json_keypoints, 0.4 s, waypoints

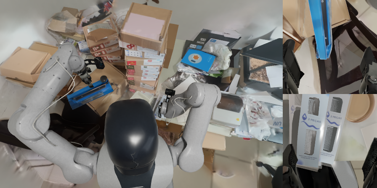R 346 -261 123, 38 -16 -91, -34 -94 3, 99. L 453 236 444, 2 -3 -100, -94 -35 -1, 85. Camera 24 -40 1273, 35 -2 -94, -9 -100 -1
{"right": {"points": [300.4, -241.1, 232.0, 366.0, -204.9, 121.0, 325.7, -316.7, 124.4]}, "left": {"points": [450.7, 239.8, 563.6, 403.5, 217.5, 443.4, 502.1, 254.4, 444.0]}}

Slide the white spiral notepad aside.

{"right": {"points": [262.8, -415.2, 254.7, 301.3, -340.8, 150.0, 306.1, -459.8, 135.8]}, "left": {"points": [450.6, 239.8, 563.3, 403.4, 217.6, 443.1, 502.1, 254.6, 443.7]}}
